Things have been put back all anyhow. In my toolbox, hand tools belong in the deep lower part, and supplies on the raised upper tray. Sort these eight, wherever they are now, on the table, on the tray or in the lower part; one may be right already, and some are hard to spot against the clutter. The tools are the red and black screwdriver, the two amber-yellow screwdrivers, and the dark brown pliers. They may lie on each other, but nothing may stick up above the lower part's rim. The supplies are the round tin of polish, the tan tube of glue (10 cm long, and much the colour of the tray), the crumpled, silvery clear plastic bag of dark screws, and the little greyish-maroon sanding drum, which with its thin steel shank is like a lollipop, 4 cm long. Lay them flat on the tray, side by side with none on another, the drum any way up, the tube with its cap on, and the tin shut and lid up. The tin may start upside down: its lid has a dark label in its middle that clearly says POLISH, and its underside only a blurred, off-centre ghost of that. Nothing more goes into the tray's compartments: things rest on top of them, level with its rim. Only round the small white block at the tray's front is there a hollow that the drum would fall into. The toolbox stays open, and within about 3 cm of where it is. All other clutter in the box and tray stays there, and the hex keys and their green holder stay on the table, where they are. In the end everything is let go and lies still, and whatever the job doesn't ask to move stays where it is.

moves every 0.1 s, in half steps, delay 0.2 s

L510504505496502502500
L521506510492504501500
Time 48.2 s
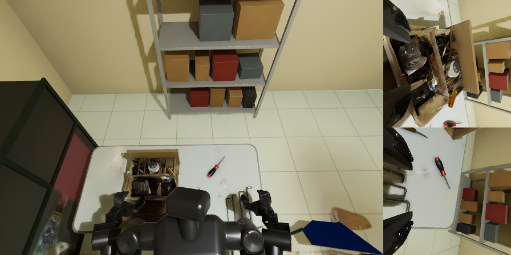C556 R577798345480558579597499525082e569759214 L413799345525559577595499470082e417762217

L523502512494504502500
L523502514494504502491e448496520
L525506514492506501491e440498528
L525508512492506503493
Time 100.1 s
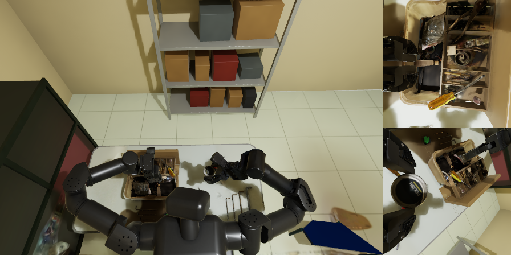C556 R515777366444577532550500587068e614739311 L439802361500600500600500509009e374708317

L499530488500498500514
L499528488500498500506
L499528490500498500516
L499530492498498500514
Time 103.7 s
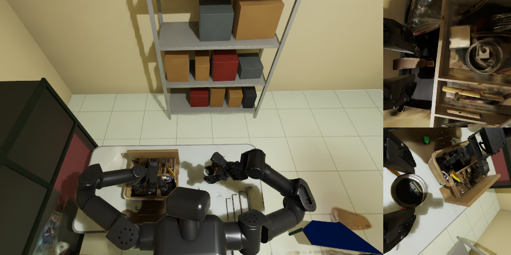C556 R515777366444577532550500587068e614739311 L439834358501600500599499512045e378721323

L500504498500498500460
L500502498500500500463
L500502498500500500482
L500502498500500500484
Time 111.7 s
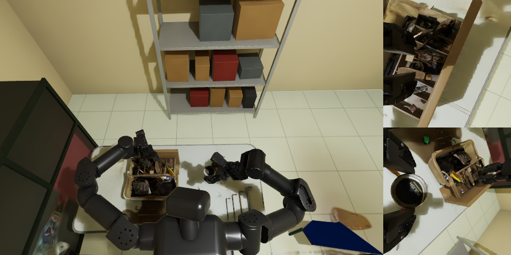C556 R515777366444577532550500587068e614739311 L428799392500600501590500544036e380716325

L468508496500482500500
L476506494500486500500
L478506494500488500505
L474508494498484500505e485516483
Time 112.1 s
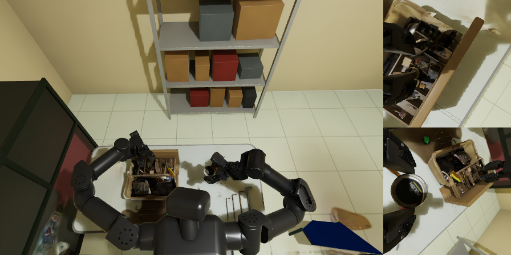C556 R515777366444577532550500587068e614739311 L422800391500600501584500554036e377717322

L470508494498482500500e485518481
L476508496500484498500
L478506496500486498500
L480506499500488500500
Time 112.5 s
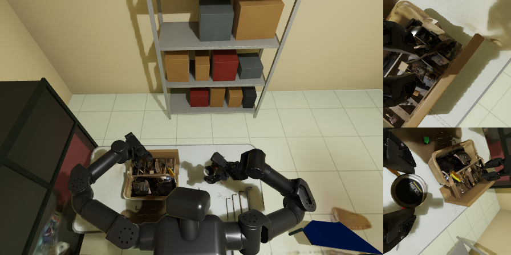C556 R515777366444577532550500587068e614739311 L417801391500600500578500563041e375719319

L482504499500490500500
L484506497500490500500
L482506497500490500500
L486506495500492500500
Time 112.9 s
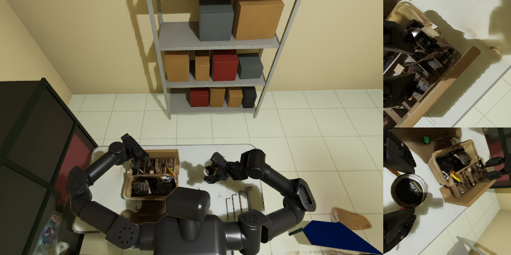C556 R515777366444577532550500587068e614739311 L413802391500600501572500569041e373719317

L486506497500492498500
L488506497500492498500
L488506497498492500500
L490504495498494500500
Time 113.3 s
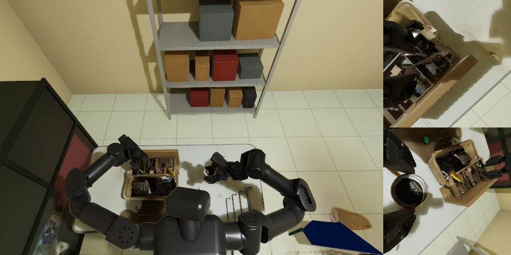C556 R515777366444577532550500587068e614739311 L411802390500600501568499573041e372720316

L488504495500494500505e495514492
L486506497500494500505e495516492
L490506497500494500500
L490504499500492500500
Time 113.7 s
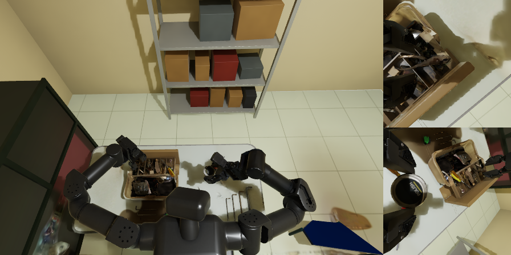C556 R515777366444577532550500587068e614739311 L409803390500600501566499575044e372721314

L488502497500492500500
L488502497498494500500
L490504497498494500500
L492504499
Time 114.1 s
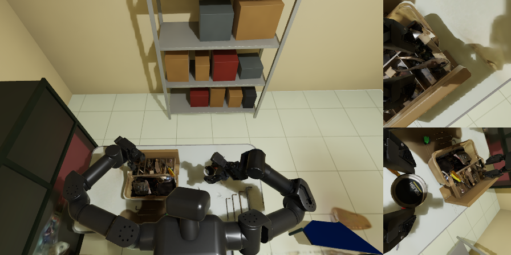C556 R515777366444577532550500587068e614739311 L407803390500600500562500578045e371722313

L496502498
hold
hold
hold
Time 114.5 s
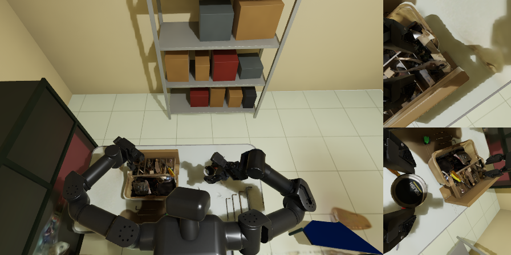C556 R515777366444577532550500587068e614739311 L406804390500600500561500580045e371722313

hold
L498506500
L498508502
L498510502
L500510502
L500512500
L498512502
L498512502
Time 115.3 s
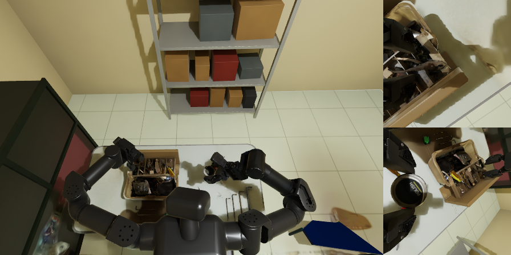C556 R515777366444577532550500587068e614739311 L406805390500600500560500580045e371722313

L500510502
L500510500
L498512500e500516498
L498512502500498500500e500516498
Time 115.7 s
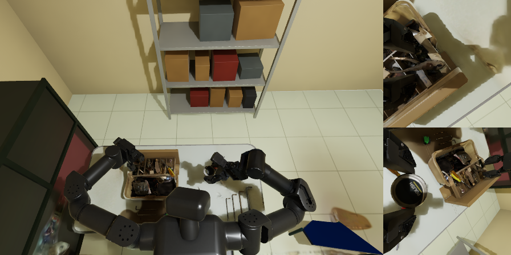C556 R515777366444577532550500587068e614739311 L406807390500600500560500580045e372723314

L500510502
L498508502
L500510504
L500510504
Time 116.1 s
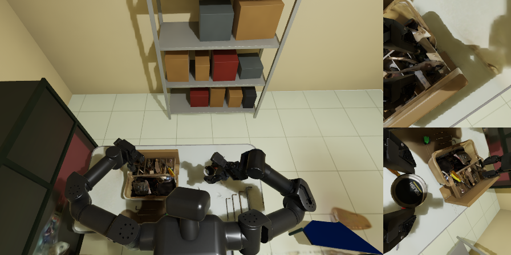C556 R515777366444577532550500587068e614739311 L405809390500600500560500580045e372725314

L500508502
L500508500
L500510500
L500510500
